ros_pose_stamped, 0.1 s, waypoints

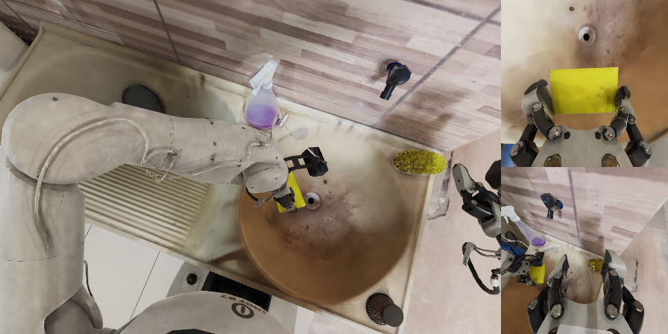R 467 -292 268, 86 40 -31, 42 -91 1, 63. L 383 -24 -29, 6 -33 -94, -79 -59 15, 111. Camera 231 25 705, 24 9 -97, 34 -94 0
right_pose: {position: {x: 0.4675, y: -0.2921, z: 0.2683}, orientation: {x: -0.791, y: -0.177, z: -0.572, w: 0.125}}
right_gripper: {position: 0.0625}
left_pose: {position: {x: 0.3825, y: -0.0238, z: -0.0292}, orientation: {x: 0.886, y: -0.431, z: 0.101, w: 0.136}}
left_gripper: {position: 0.1111}

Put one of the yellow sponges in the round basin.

right_pose: {position: {x: 0.4676, y: -0.2929, z: 0.2681}, orientation: {x: -0.787, y: -0.180, z: -0.576, w: 0.126}}
right_gripper: {position: 0.0612}
left_pose: {position: {x: 0.3827, y: -0.0379, z: -0.0463}, orientation: {x: 0.886, y: -0.430, z: 0.103, w: 0.140}}
left_gripper: {position: 0.1043}
